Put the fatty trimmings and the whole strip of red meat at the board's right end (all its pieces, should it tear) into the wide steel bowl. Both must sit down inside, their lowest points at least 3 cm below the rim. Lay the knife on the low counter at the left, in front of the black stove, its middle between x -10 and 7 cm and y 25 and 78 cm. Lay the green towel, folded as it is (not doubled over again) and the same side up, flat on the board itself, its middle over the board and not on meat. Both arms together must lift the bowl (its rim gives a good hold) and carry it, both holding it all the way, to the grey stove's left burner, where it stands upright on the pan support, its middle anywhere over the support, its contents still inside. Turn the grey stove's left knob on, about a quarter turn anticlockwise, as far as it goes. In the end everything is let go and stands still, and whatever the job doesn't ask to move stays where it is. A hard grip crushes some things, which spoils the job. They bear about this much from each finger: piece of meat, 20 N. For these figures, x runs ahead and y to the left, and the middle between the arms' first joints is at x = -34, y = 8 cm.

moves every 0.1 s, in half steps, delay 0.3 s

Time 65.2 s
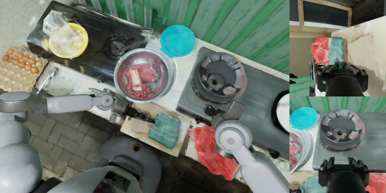C577 R579693281519589542591500458046e611615171 L519738265586539466464592514011e375663272

L496506499
L497504497
L498504499
L498504499
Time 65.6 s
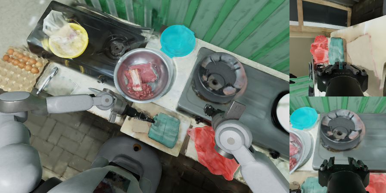C577 R579693281519589542591500458046e611615171 L518739265585540466463592514011e375663272

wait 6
L503488497500500500517
L507474495500500500517
L486470504498500499512
L467472515
L455476523
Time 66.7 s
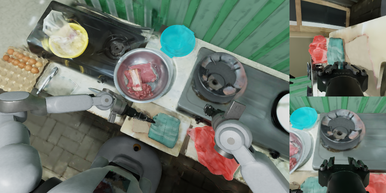C577 R579693281519589542591500458046e611615171 L517740265585541467461591515015e375663272

L459470518
Re499486504 L469448513
Re501484506 L478428511e471448507
L493432505499502494500e481456510
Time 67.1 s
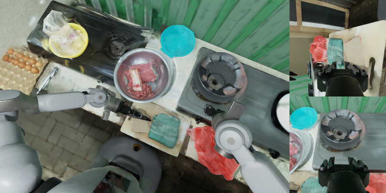C577 R579693281519589542591500458046e611615171 L510738268584542467460591514027e370657272

R481506510502502501500 L492444519507500498500
R464512519505506504500 L486446533510498503500
R467510515 L495452532510498500500
R469510513503502503500 L498462534513498500519
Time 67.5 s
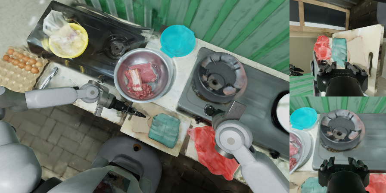C577 R579693281519589542590501457046e611613172 L502728272584543467460590515027e363647272

R461512520505506504500 L489474548516496505519
R451516522505506504500 L488470565521494506513
R451516525505506504500 L491470562519494505500
R453514523507506504500 L490472559518494507500
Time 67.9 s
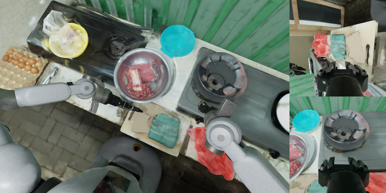C577 R572695285519588544588504454046e611615179 L498723280582550473455586522038e360641272

R457514524507506504500 L491472562519494508500
R454516522505506504500 L492470561519496505500
R456514526505506504500 L489472561519496505500
R457514527506506502500 L488476562519494508500
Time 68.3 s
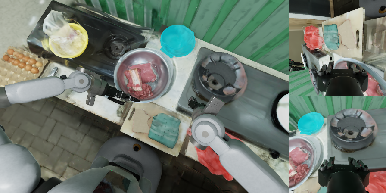C577 R563698290519586548586510449046e609618189 L493721294579560485446578532045e357635271

R459516526506506502500 L491474562521496506500
R455518523507506504500 L493472559519496505500
R460518524507508504500 L489474561518494507500
R460520521503506503500 L489476561519496508500
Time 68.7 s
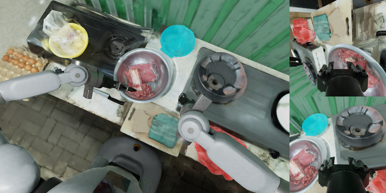C577 R554700295518585550583514446046e607621198 L488719307574567496439569539045e356632271

R458520523504504501500 L489480561521496506500
R460520524 L488486560519496505500
R461526520502502501500 L483490559516496505500
R462526521503504500500 L482494560512496504500
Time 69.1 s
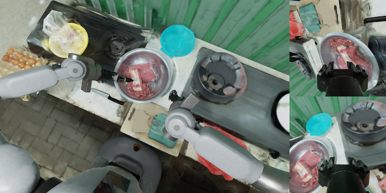C577 R543704300518583553579520442046e603626208 L483716322568573510432557547045e356630271

R464528519503504500500e470500550 L482500560509498502500
R464530519503502500500e471498548 L483506556507498501500
R469528522504502498500 L483508553509498502500
R483532517 L485508547507498501500
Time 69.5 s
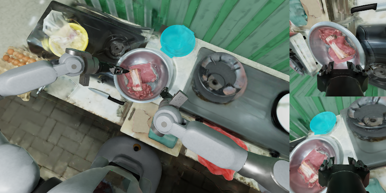C577 R534709304518582554577523440046e597631217 L477716335563575520427547550045e356630272

R498534509 L491506539506500499500
R508528506 L495504532506500499500
R506516505e496486512 L504498514
R507512504e497482510 L507498511
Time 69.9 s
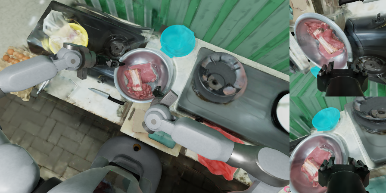C577 R527714307518581555576525440046e592633224 L472719345560576526425542551045e357631272

R512510507 L507498511503502497500
R513512506 L503500513
R512510504 L508498509501500498500
R510510503 L509498508
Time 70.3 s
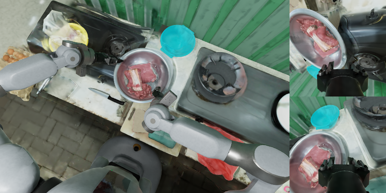C577 R527718307518582555576525439046e591633225 L469721350559576528424540551045e358632273

R510510503 L512496504503502497500e504494508
R512510502 L508496506e504492508
R512508504 L505496507
R512504504 L507494504
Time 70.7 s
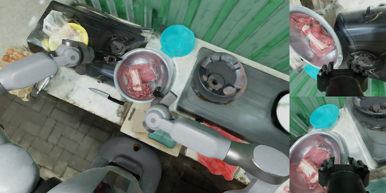C577 R528721308518581555576524439046e591634225 L467722353557576530423538551045e358632273

R510502503 L513492497
R509500502 L515492494
R509500502 L515492494
R510500503 L515492494
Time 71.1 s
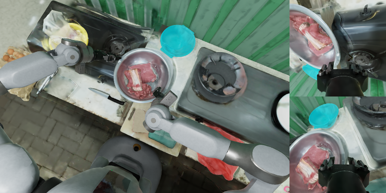C577 R528722308518582555576524439046e591635225 L465723355557576531423537552045e358631274

R510500503 L515492494
R507498504 L514492496
R506498502 L510494498
L506496499
hold
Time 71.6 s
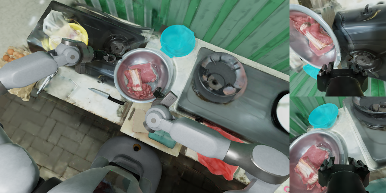C577 R529722308518581555576524440046e591634225 L466722355558575531423538552045e358631274

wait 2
R506516505 L504514488
R509530508 L508528478
R509530502 L503530477
R500526500 L503528484
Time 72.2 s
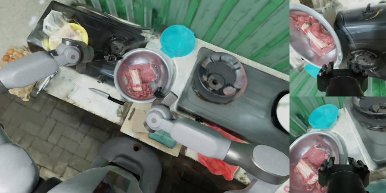C577 R529722308519581556576524440046e591634225 L467722355559575530424538552045e359631274

R496524502 L504524493
R493524499 L502528491
R494514501 L497518497
R494512501 L497516497
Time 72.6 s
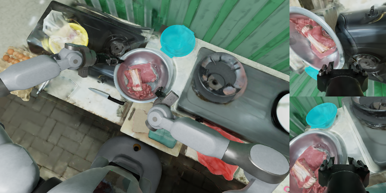C577 R531727310519581556576524440046e591636225 L469726352559575530424539553045e359633275

R494514501 L500518497
R493516499e495520496 L499522494
R493516499e495522496 L498520496
R493516499 L498520496
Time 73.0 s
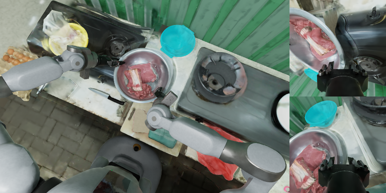C577 R531730310519581556576524440046e590637225 L470728351559575530424539553045e360634275

R494510501499500502460 L497514497500498503460
R494504501499500502460 L496510499500498503460
R496502499500500500466 L498506499500500500466
R499504494500502500477 L500504497500500500480
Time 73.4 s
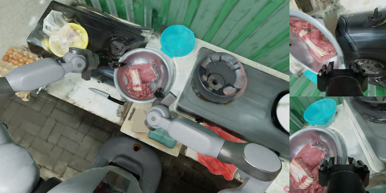C577 R530733310519581556576524439040e589641225 L471731350559575530424538553039e361635275

R499504494500500500477 L498504496500500500480
R498504496497500500477 L498504496500500500480
R500504497 L498504496
R500504497 L498504496
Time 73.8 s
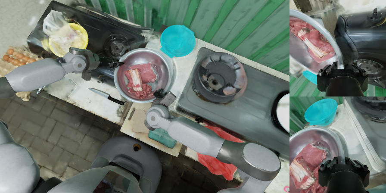C577 R530733311519581556576525440023e589641225 L471732351558575531424538552020e361636275

R500504497 L498504496
R500502497 L498504496
R500502497 L498504496
R500502497 L498504496
R500502497 L500504497
R500502497 L500504497
R500486497 L500488497
R500472497 L500472497
R500446503 L500446503
R506422512 L504418514
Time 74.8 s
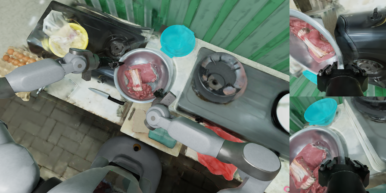C577 R530733310519581555576524439024e589640225 L471732350559575531424538552020e360635275

R518402520508502499490 L518396522505500497490
R526398519508502499490 L529392521505500497490
R546400517507500501490 L547394518505498497490
R560402515507500501490 L560396515505498497490
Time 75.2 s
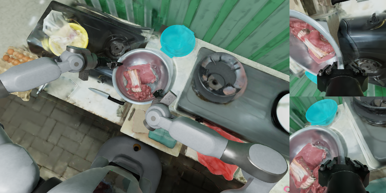C577 R529725308518583553576522439024e591636224 L470725347557577528423538552020e359632274

R568404514507502498490 L571398517507500495490
R567406513507502498490 L570400518507500495490
R570410513507502501490 L573404515507500495490
R572414513507502501490 L574406514507500495490
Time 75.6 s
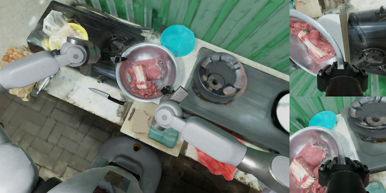C577 R538709308518583553576523439024e598627218 L478709347557577528423538551020e360631276

R572426513506502499490 L574418514505500497490
R571438511507502498490 L572430513505500497490
R548456514507502498490 L551448513504498495490
R551464513506502499490 L552456512504498495490
